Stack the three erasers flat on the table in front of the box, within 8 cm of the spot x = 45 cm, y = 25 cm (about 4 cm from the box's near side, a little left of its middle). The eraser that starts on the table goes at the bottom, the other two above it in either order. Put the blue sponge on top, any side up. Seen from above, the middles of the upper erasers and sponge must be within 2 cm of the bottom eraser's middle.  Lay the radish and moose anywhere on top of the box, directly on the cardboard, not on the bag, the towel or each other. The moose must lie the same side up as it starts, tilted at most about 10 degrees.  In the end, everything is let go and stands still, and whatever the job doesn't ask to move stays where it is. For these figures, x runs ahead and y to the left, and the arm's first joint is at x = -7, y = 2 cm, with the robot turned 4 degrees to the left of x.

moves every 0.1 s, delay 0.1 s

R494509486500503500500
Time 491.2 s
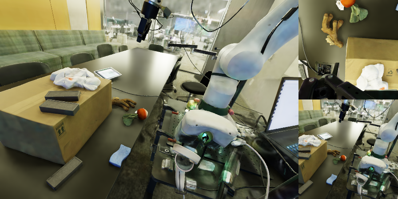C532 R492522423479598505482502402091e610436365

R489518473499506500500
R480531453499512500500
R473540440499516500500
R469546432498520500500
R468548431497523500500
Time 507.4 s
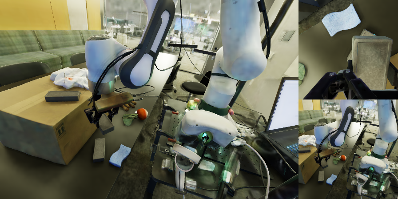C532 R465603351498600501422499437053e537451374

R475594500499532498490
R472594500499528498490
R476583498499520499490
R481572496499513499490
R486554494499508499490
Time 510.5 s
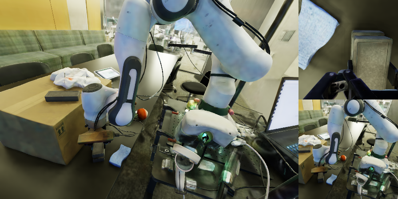C532 R457644351500600500403500474053e513483369

R502501500500500500524
R501502500500500500524
R500502500500500500518
R500487500500500500508
R500472500
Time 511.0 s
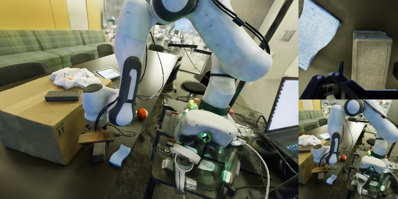C532 R458644351500600500403500474077e513482370

R505450501500494500500
R509432503500487500500
R508417508500476500500
R506408513501468500500
R500408519501461501505
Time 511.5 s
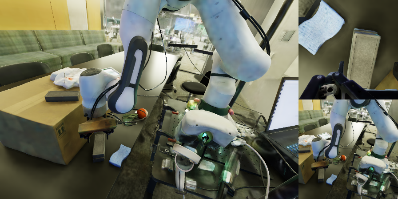C532 R457625351501600499408500460077e521469373

R495412522502457501505
R483419524502453501507
R471425524501450501500
R455432524500448501500
R442437525500448500500e503500510
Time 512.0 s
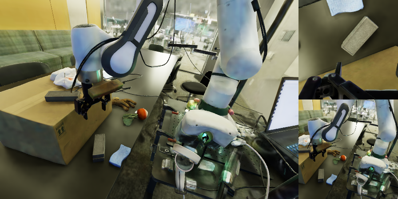C532 R453592359500600500446501416085e537452380

R430445525499450500500e488512511
R423451524499452500500
R418457523498458500506
R414464523497462500506
R425482520497474500505
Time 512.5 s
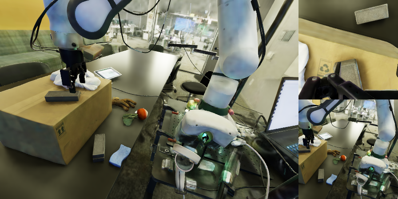C532 R432568369500600502507502400088e538452383

R436497517498483500500
R455509512499492500500
R468513508500496500500
R477511505
R481508504
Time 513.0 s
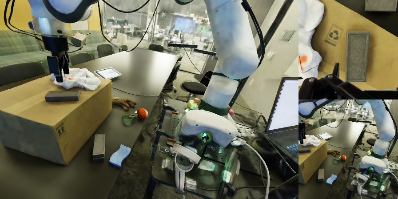C532 R418564373501600498526498404091e530460387

R483505504
R484504505
R486504504
R489503504
R493502503
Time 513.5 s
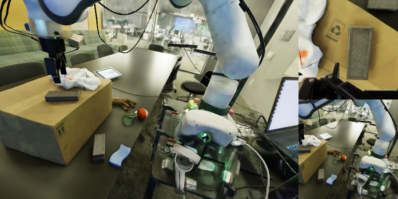C532 R416565373501600499528499404091e528462387

R496500502
R499498501
R501498500
R502498500
R502499501
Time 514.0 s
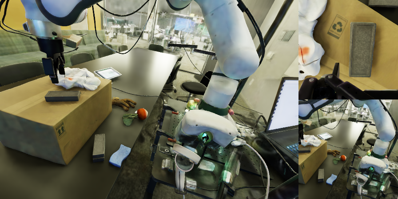C532 R413566373500600499527499404091e526464388

R502499502
R502499502
R502499501
R502498501
R502498500
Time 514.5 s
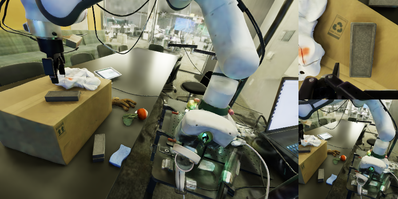C532 R413566374500600500526500404091e526464387

R502498500
R502499500
R502499500
R503500500
R503501500
R503501500
R502501500
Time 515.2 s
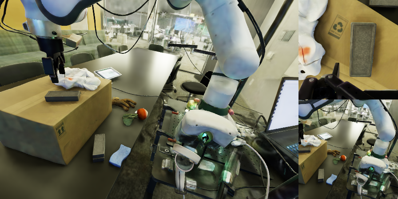C532 R413565374500600500527500404091e526464387

hold
hold
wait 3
R499513501
R498527501
R496543501499501501500
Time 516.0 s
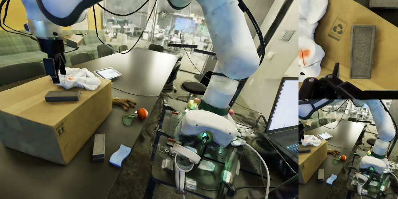C532 R415566374501600501527500404091e526464387

R493555500
R491557498
R490555497
R490538496
R490523496
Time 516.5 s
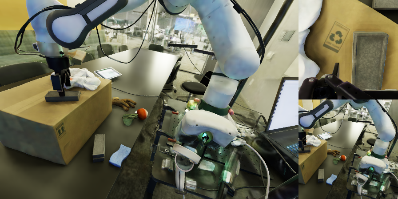C532 R416583375502600500526500403091e523469389

R489511496
R489505497
R489504497500501502460
R489503497500501502460
R489503498500501502460
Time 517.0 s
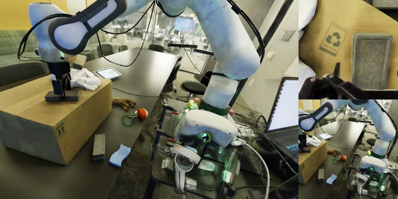C532 R416586375502600500526499403083e522471389

R490503498500501502460
R492504499500500501460
R495504499500500500460
R497503500499500500460
R499502500499500500460
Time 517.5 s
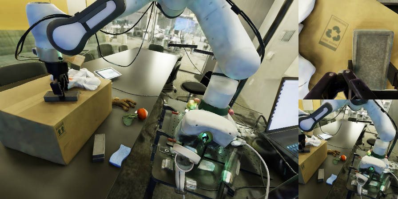C532 R413586374500600500525500403053e521472389

R503493499500500500460
R506484498
R525475493500504500490
R544466487500509499490
R569463479500518499490
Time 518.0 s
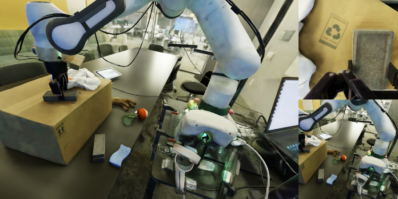C532 R414585374499600500523501403053e522470388

R589463474499526499490
R603472474500534499490
R610480477500539499490e576429467
R606496481501540499490
R599508485502540499490
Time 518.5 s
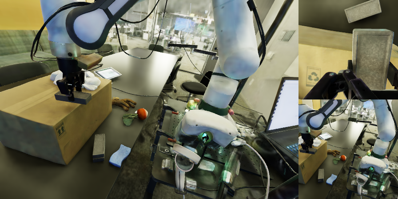C532 R436578362500600498487498401053e535454383

R584527489502542500490
R572542490501543500490
R554559493500545500490
R539571495500546499490
R518579499500545499490
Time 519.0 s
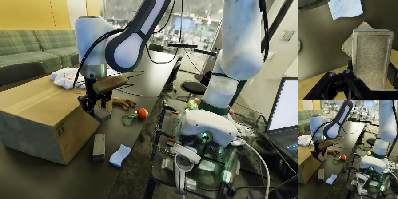C532 R459591355499600500438499422053e541448376

R502585499500544499490
R490587501500540499490
R482587501500536499490
R483575501500526499490
R486563501500518500490
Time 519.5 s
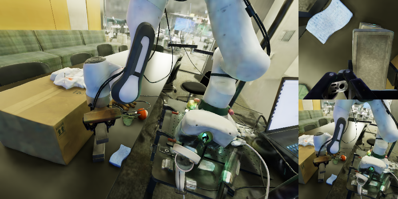C532 R459622355500600500407500462053e524464373

R491543501500511500490e478535489
R494526501500507500490
R497511500500505500490
R499501499499504500490
R501497500499503500490
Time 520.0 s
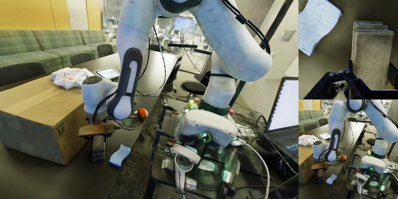C532 R456637355500600501404500472053e515477370

R503498501499503499490
R504498501499503499490
R505498501499503499490
R505498500
R505498500
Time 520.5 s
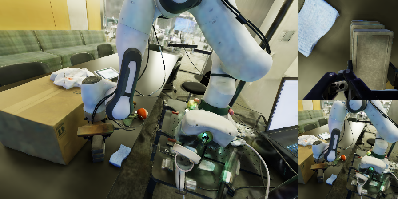C532 R455637355500600500403500474053e515478370

R505498500
R505498500
R505498500
R505498500
R505497500
R504498500
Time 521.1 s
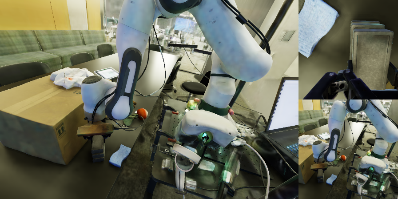C532 R456637355500600500403500475053e515477370

R502497500
R500497500
R499498500
R498498499
R497498499
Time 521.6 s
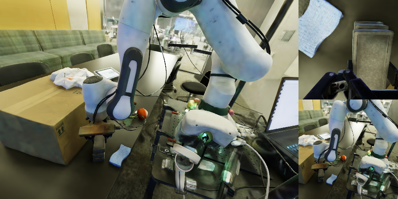C532 R457637355501600500403501475053e515477370

R497498499
R498499499
hold
hold
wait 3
R500501501500500500524
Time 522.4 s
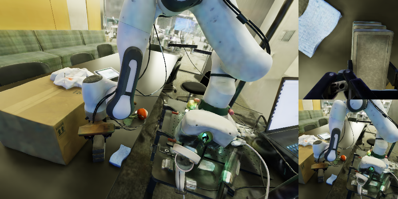C532 R457636355500600500403500475053e516476370

R500502501500500500524
R500503501500500500524
R500504501500500500518
R500493500500500500508
R501483500
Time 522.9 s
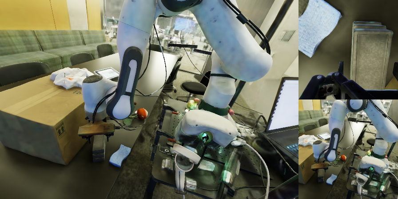C532 R457636355500600500403500475078e516476370

R509472499500503500500
R518464498501506499500
R535461495503518498505
R548462493504529498505
R558470490506539498509
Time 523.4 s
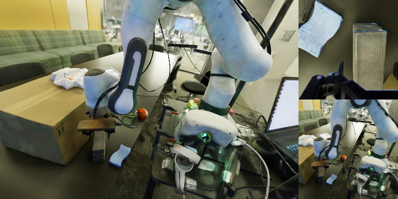C532 R460628354500600500401500483080e520469368

R563478490508545498500
R561493491508546499508
R557506492508546501500
R542519497506536502500
R528528502505527502500
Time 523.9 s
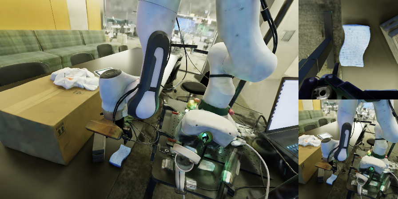C532 R482625348506600506406503535091e529460356

R511523506503517502500
R501517508503510502500
R495511507502506502500e494510490
R493506504502504503500
R492505501501502503500
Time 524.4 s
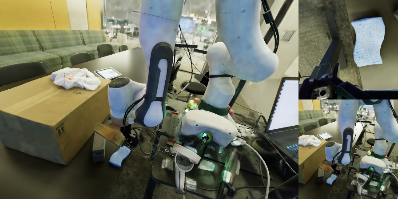C532 R489630349508599508414503551091e528463352

R492505500
R494505501
R495504502
R497503501
R498502500
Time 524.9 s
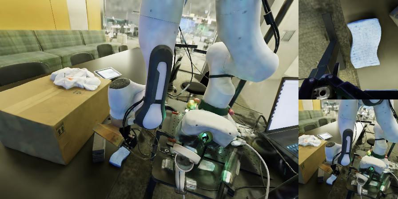C532 R487631349505599509415500552091e527464350

hold
hold
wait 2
R501512501
R502525503
R502541504
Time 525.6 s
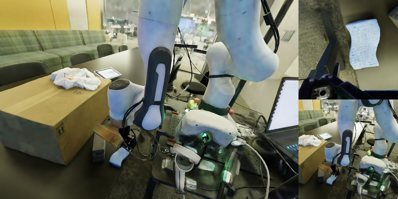C532 R487632350505599509415500552091e526466349

R503554505500501499500
R502556504
R501554502
R499539499
R497524497
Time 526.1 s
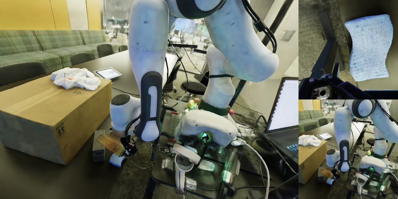C532 R488648352506599511415499552091e518479347

R497511495
R497503494
R498500494
R499499494
R501499495498501500460
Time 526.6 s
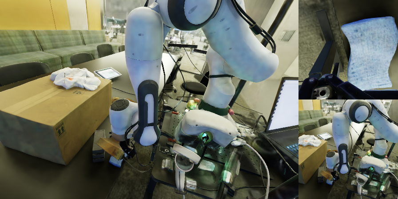C532 R488653352505599511415499552091e516484346

R501499496498501500460
R501498498499501500460
R501498499499501500460
R500497500500500500460
R501497500500500500460
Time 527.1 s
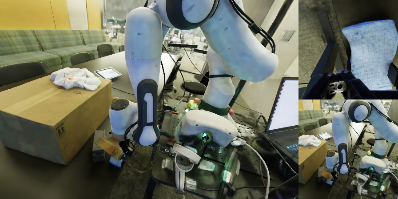C532 R488653351506599509415500553057e515484348

R501497500500500500460
R501497500500500500460
R501487500500500500460
R501477500
R504458502500496500490
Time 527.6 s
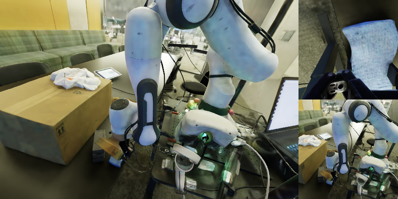C532 R487653351505599509415500553056e515484348

R508442504500492499490
R504432508501484498490
R498427513502478497490
R485431516502472498490
R474437517502469498490
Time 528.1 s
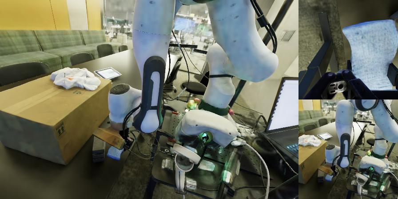C532 R484637351503600508410499544056e522470351

R463453517502468498490e521472515
R455468518503468497490e508487514
R448488516503471497490
R444504514503473497490
R455521511503479497490
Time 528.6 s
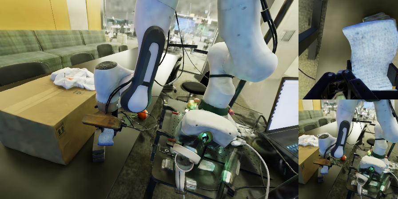C532 R467619356498600508400498505056e529460357

R466536508502485497490
R481539505502490497490
R490536502502493497490
R494524501502495498490
R495514500502496499490
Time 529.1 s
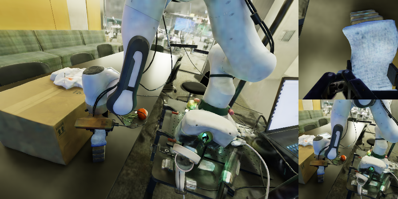C532 R458627358499600509400499491056e522468359

R495507500502497500490
R495505501502497500490
R496504501502497500490
R497505501502497500490
R498505502
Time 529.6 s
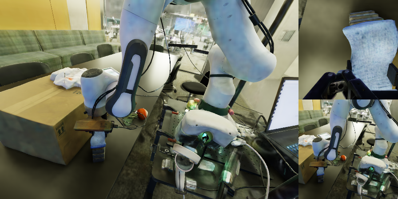C532 R457628358499600509401500490056e521470359

R499504502
R499503502
R499501502
hold
hold
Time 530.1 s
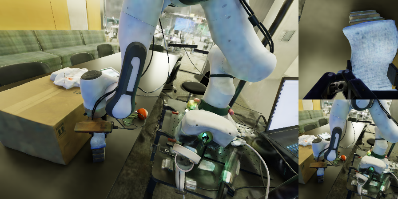C532 R456630358499599510401500487056e520471359

hold
hold
hold
hold
hold
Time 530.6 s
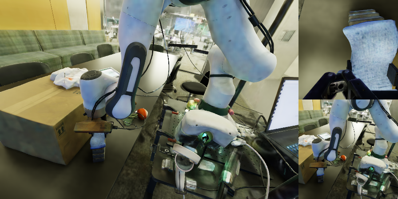C532 R456630358498599511401500488056e520471358

hold
hold
R501500500500500499524
R501501500500500499524
R501501500500500499524
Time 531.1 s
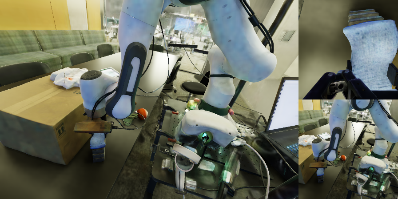C532 R456630358498599511401500488059e520471358

R501502500500500499518
R502490501500500499508
R504478501
R513464514499493498500
R523452526499486497500
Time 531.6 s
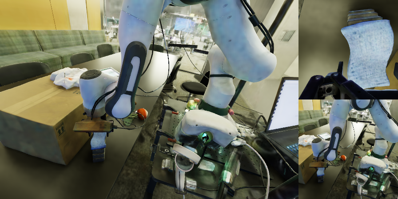C532 R456628359498599511401500488080e521469360

R536450544497471495500
R546452557496459493500
R549461561495451492500
R548469561494447491500
R545478555494445491506
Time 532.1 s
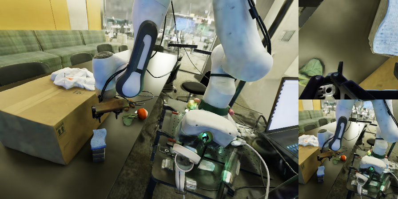C532 R465615377500600509414505450080e529458372

R541484551494443492506
R538491548494443492507
R536496548494443492500
R536502549494443492500
R536507551494443492500
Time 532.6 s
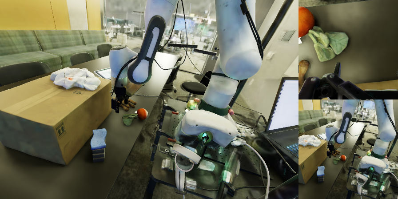C532 R479613399506600505467507406088e537454389

R537517554494444492500
R537526555494446492500
R530532542495458494500e494521532
R520535531495470497500
R506526515496482499500
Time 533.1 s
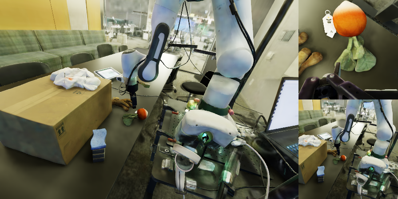C532 R494619420514599507529503404088e540456402

R497517505497489501500
R492508500498493502500
R491503500498495503500
R492502500498496503500
R493502500498497502500
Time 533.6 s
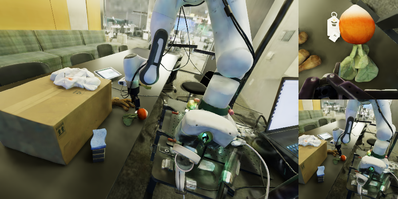C532 R496624423515599507538500408088e538460405

R495502500499498502500
R497502500
R499502499
R500501500
hold
